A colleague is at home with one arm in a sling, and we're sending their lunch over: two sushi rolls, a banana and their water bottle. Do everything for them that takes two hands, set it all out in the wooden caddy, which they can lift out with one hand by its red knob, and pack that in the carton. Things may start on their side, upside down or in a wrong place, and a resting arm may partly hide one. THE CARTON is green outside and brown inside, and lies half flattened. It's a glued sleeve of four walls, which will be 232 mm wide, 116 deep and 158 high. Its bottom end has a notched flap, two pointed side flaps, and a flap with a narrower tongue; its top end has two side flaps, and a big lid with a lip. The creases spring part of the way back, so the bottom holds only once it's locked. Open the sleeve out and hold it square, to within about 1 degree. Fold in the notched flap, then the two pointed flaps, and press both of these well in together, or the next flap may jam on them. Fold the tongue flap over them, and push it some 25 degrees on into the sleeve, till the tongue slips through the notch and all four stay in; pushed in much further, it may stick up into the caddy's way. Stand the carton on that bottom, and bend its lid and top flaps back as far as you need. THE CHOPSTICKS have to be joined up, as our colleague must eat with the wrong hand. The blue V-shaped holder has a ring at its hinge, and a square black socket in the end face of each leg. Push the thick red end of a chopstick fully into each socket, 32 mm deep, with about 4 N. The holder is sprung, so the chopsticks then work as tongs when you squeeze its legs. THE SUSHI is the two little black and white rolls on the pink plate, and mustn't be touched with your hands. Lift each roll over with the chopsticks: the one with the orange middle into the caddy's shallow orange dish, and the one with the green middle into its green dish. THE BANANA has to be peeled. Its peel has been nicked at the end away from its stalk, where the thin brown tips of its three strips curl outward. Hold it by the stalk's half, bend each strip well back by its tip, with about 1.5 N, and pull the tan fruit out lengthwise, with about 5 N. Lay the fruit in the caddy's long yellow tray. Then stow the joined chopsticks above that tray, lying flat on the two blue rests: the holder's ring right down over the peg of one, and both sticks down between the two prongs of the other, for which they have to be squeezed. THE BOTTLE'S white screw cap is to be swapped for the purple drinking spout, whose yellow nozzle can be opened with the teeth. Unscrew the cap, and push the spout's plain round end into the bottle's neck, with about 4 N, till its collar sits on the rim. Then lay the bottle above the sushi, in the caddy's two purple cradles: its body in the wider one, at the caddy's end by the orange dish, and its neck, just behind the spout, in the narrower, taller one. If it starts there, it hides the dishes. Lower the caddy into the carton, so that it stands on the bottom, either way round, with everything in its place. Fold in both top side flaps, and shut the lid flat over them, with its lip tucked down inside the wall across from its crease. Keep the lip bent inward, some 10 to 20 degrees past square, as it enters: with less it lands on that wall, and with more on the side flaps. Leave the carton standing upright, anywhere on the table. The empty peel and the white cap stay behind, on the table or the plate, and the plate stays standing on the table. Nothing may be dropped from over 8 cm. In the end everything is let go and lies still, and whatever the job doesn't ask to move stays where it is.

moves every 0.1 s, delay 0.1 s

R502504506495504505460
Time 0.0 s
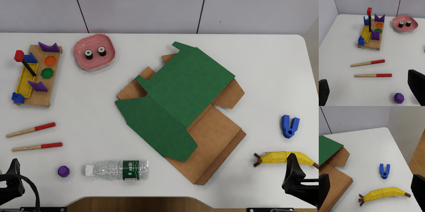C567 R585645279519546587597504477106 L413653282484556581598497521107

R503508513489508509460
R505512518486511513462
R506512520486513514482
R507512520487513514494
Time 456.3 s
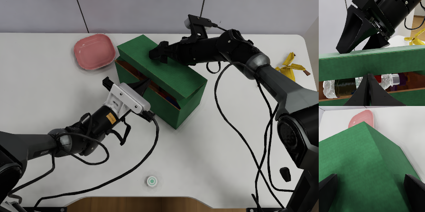C567 R507672362436569534577558528085 L496669340564522574575499434000

R504522496495500497500 L500496503
R504522496495501497500 L500496503
R504522496495501498500 L500496503
R504522496495501498500 L500496503
R504522496495501498500 L500496503
R504522496495500497500 L500496503
R505522497495500497500 L500499503
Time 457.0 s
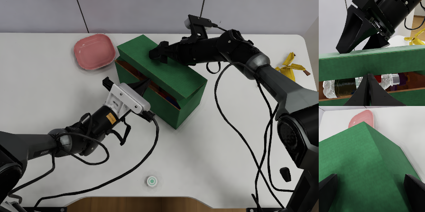C567 R507672362436569534577558528085 L496669340564522574575499434000

R506523498495500498500 L500502502
R506526497494500497500 L500502502
R506530496494499496500 L500503502
R507532495494499496500 L500502501
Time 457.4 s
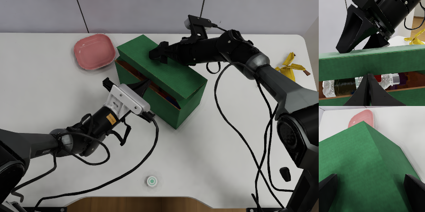C567 R507672362436569533577558528085 L496670340564521574575499434000

R507534494494499496500 L500501501
R508536493493499495500 L500499502
R509537493493499495500 L500497502
R509539493493500495500 L500495502
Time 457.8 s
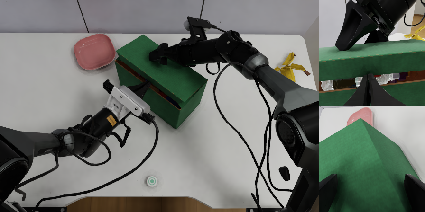C567 R507674362436570533577557529086 L496672340564523573575499434000

R510541493493500494500 L500495501
R511543493493500494500 L499495501
R512544494493500494500 L499495501
R512542494493500494500 L500495502
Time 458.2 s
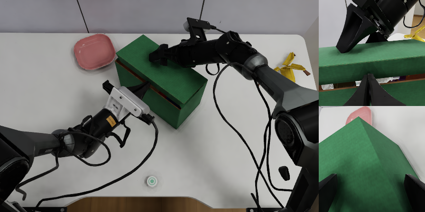C567 R507675362436570533577557529086 L495672340564522573575499434000

R512544494493500494500 L500495502
R513545494493500493500 L500495502501499500500
R513545494493500493500 L500495502
R513544494493500494500 L499495501
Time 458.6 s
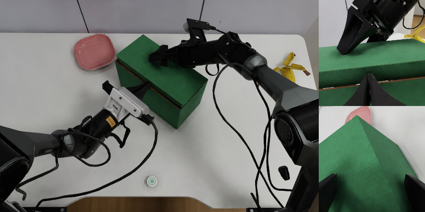C567 R507676362436570532577557529086 L495672340564522573575499434000

R513544494493500494500 L498495501
R513543494493501493500 L498495501
R513542494493501493500 L498495501
R513541494492501494500 L498496500
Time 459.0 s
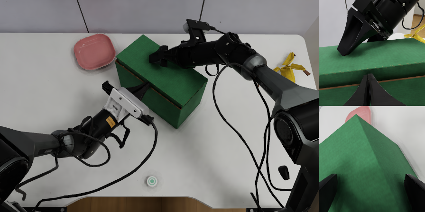C567 R507676362436570532577557530086 L495672339564522573575499434000

R513542494492501493500 L497496500
R513541493493501493500 L497495500
R513539494493501494500 L497495500
R512533495494501495500 L497496500
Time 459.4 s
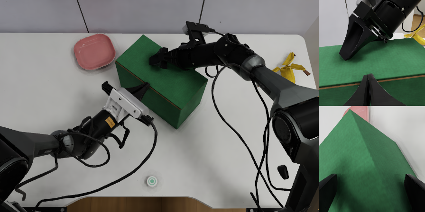C567 R507679362437571531577556529086 L495672339564522573575499434000

R512533495494501495500 L497496500
R512533495494501495500 L497496500
R512533495494501495500 L497496500
R513534495494501495500 L497496500
R513533495494501495500 L497497500
R512533495494501494500 L497497500
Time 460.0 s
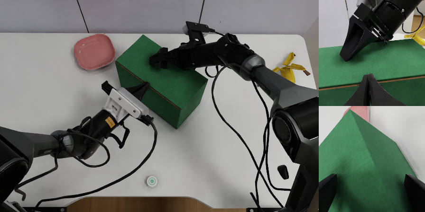C567 R507679362437571531577556529086 L495672339564521574576499435000

R512533495494501494500 L497498500
R512533495494501495500 L498498500
R513534494494501495500 L498498500
R512533495494501495500 L497498500
R512533495494501494500 L498498500
R512533495494501494500 L498498500
R512533495494501495500 L498498499
R512534494494501495500 L498498500
R512533495494501494500 L498498500
R512533495494501494500 L498498499
R512533495494501495500 L498498499
R512533494494501495500 L498498499
R513533495494501494500 L498498500
R513533495494501494500 L498498500
R512533495494501495500 L498498500
R512533495494501495500 L498498500
R513533495494501494500 L498499500
R512533495494501494500 L498499500
R512533495494501495500
R511516500495502497500 L490489489500500500540
R511499505497504500500 L482479478500500500540
R513486506497505502500 L476473472499500500528
R515471508499505503500 L476473470498500501508
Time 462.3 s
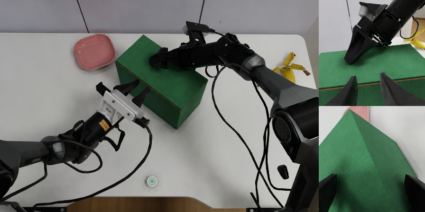C567 R508679361437572530577557528086 L490664334564519575576500435039

R522458505500505503500 L475474470497500501500
R528447504502505502500 L476475469497501502500
R527450505503505502500 L484487479497501502500
R524460508503506502500 L492498489497500502500
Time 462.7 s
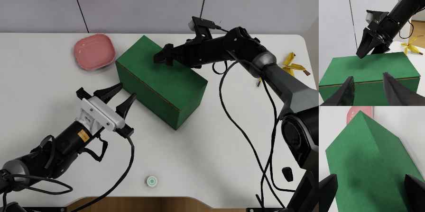C567 R512668358436572527576558528086 L483654325564518575576499435039

R520471510503506501500 L497505496498500502500
R518477511503506501500 L499505498
R517479512503506501500 L499504499
R516479513503506501500 L499503499
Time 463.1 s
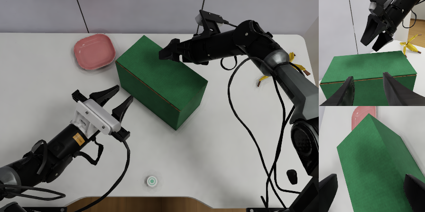C567 R514663357436572526576559527086 L482654324564519574576499435039

R516479514504506501500 L499503499
R516479513504506501500 L499503499
R516480513504507502500 L499503499
R514482514504507502500 L499503499
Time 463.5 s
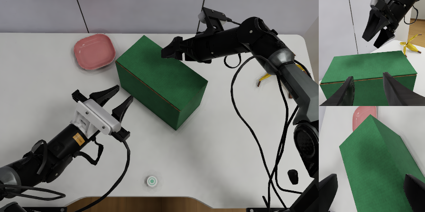C567 R516661356435572525576559527086 L482654324564519574576499435039

R513485514504507501500 L499503499
R512487514504506501500 L499503499
R512488515503506501500 L499503499
R511488515504506502500
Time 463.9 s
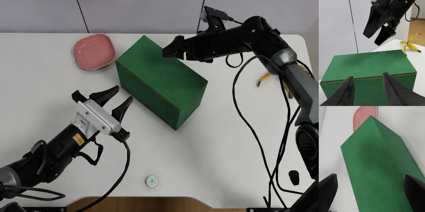C567 R516660356436572526576559527086 L482655324564520574576499435039

R511487515504506502500
R512488515504506501500
R511488515504506501500
R511488515504506502500
R511488515504506502500
R511488515504506501500
R511488514504506501500
R511488514503506502500
R511488515503506502500
R511488515504506502500
R511488515504507502500
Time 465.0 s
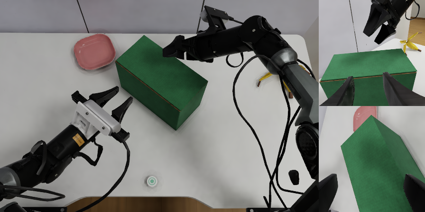C567 R516660356436572525576559528086 L482655324564521574576499435039

R511489515504507501500
R511489515504507501500
R511489515504507502500
R511489515504507502500
R511489515504506501500
R511488515504506501500
R511488515504507502500
R511488515504507502500
R511489515504506502500
R511488515504506502500
R511488515504507501500
R511488515504507502500
R511488515504507502500
R511488515504506502500
R511489515504506502500
R511489515504506501500
R511488515504507502500
R510488515504507502500
R511489515504507502500
R511489515504507502500
R510488515504507502500
R510488515504507502500
R511488515504507502500
R511488515504507502500
R511488515504507502500
R510488515504507502500
R510488515504507502500
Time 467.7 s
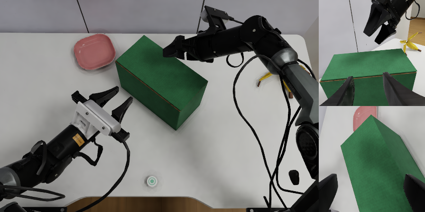C567 R516659356436572526576558527086 L482655324564521574576499435039

R509490513503506501500
R508491511502505501500
R507491511502505502500
R507491511503504501500
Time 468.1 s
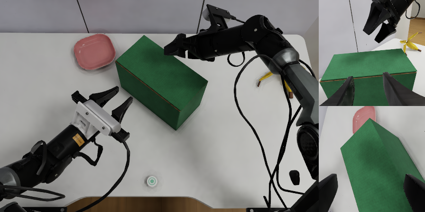C567 R517659357436572527577559526086 L482655324564521574576499435039

R507492511503504501500
R507492511503504501500
R507492511503504501500
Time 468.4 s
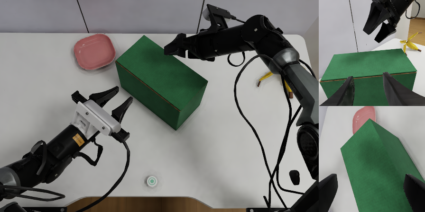C567 R517659357436572527577559526086 L482655324564521574576499435039

done
